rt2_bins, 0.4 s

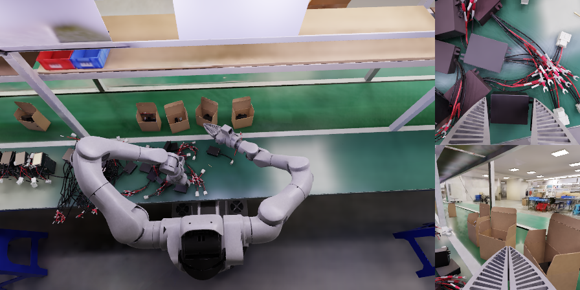R 667 -2 148, 65 74 -16, 75 -66 0, 0. L 343 145 37, 7 -2 -100, -25 -97 0, 74. Camera -139 -45 1310, 50 -2 -87, -4 -100 0

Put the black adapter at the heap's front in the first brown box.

0 128 128 128 128 128 128 255 123 130 124 128 128 128 94
